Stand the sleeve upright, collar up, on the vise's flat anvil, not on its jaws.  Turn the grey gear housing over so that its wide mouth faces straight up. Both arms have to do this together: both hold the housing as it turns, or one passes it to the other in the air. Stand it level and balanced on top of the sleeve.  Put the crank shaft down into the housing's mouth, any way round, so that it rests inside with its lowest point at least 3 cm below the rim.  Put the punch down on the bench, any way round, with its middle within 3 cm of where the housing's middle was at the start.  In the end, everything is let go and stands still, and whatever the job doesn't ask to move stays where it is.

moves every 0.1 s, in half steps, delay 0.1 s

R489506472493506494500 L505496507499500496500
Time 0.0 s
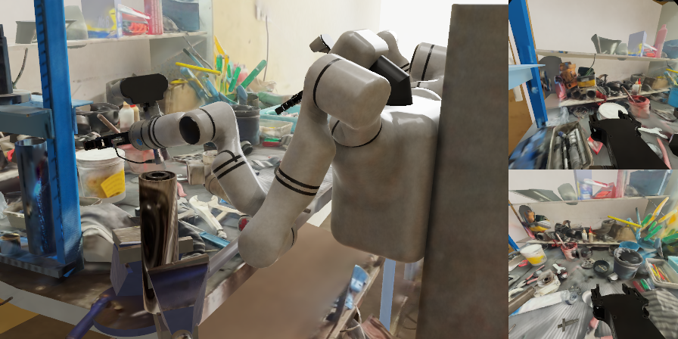C517 R518569618424558528535501594062e607564586 L419567517429526566568498574062e506587444

R478510446486510486500 L510492515496500495500
R478502451493504488500 L510486515
R480500454494506490500 L511486517497500497500e460480481
R477508442488510486500 L514488518495500493500e447474480
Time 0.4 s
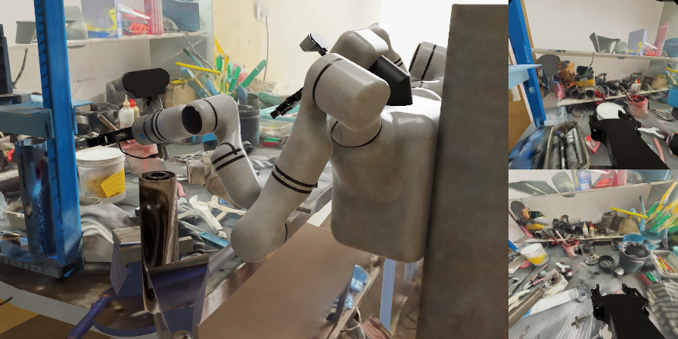C517 R515572608431567527543508590062e598560590 L422567521431531565567495574062e502584446

R469506433490508485500 L510480513491500499500
R469502435490508485500 L512480519492500497500
R469504433488508486500e431438517 L519480527493502494500e450464516
R469504435486510486500e436432513 L519480527493502494500e447458513
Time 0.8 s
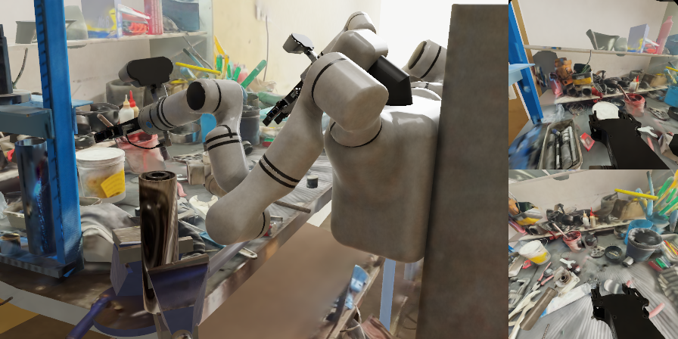C517 R509574594442578524551512585062e583551593 L425564524432537564567495574062e493579447

R473502438488510486500 L513482523491500495500
R471504434487508484500 L516482524493500494500
R469508428485508484500 L517482526493502494500
R469510428485510484500e439448482 L516482524493500494500e463454526
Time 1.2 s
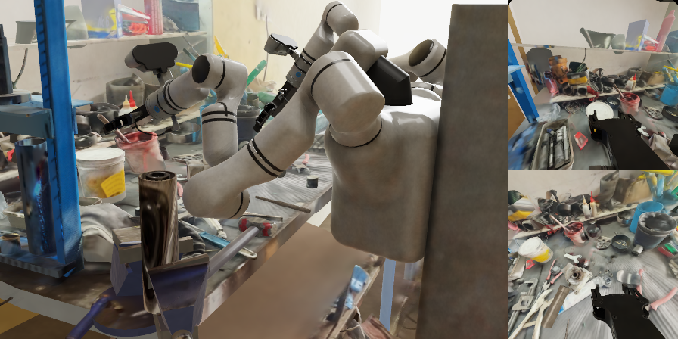C517 R504576581452586520560515579062e569541592 L428561529434544562567496574062e485571452

R471510428485508484500e448444482 L516482524493500492500e463450526
R469502435486510486500 L516480524491502495500
R471506432483510485500 L516480524493500494500
R471510428483510485500 L519482525495500493500
